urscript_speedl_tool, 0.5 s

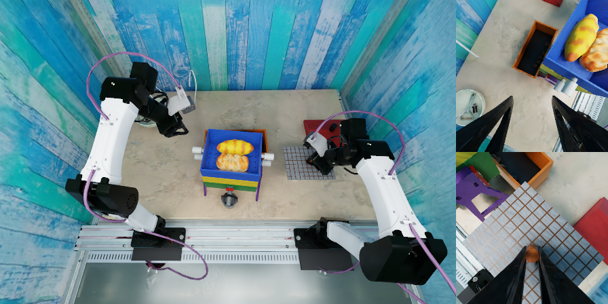R 282 675 346, -34 87 35, 71 -1 71, 16. L -167 558 423, 45 86 23, 43 1 -90, 59. Camera 852, -2 87 49, 100 2 0

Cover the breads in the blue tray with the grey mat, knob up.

speedl(in_tool([0.063, -0.002, -0.103, -0.03, 0.01, 0.03]), a=5) # right
rq_move(255) # right
speedl(in_tool([-0.008, -0.014, -0.005, 0.02, 0.00, -0.05]), a=5) # left
rq_move(93) # left
